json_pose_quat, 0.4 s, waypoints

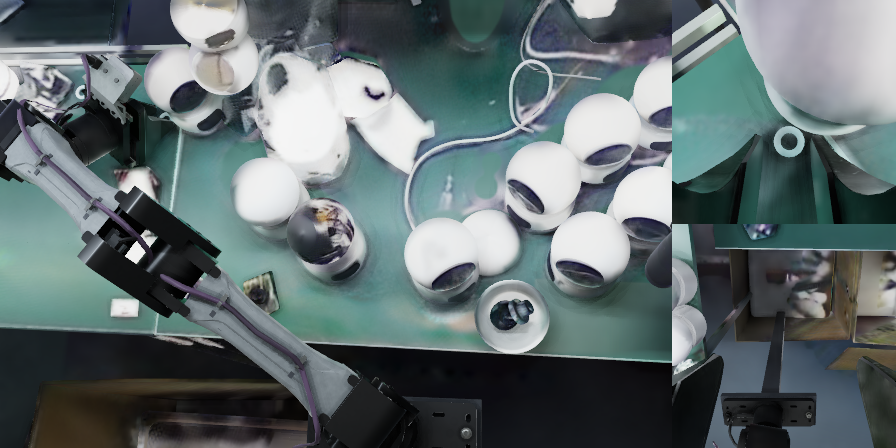R 279 -391 311, 49 -1 -87, -2 -100 0, 87. L 403 677 21, 66 -54 -52, -63 -78 -1, 31. Camera -2 215 1060, 23 19 -95, 4 -98 -18
{"right": {"position": [0.279, -0.391, 0.311], "rotation": [0.001, 0.968, -0.010, 0.251], "gripper": 0.087}, "left": {"position": [0.403, 0.677, 0.021], "rotation": [0.161, 0.821, -0.294, 0.461], "gripper": 0.031}}

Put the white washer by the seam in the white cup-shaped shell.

{"left": {"position": [0.404, 0.678, 0.019], "rotation": [0.161, 0.823, -0.289, 0.462], "gripper": 0.030}}
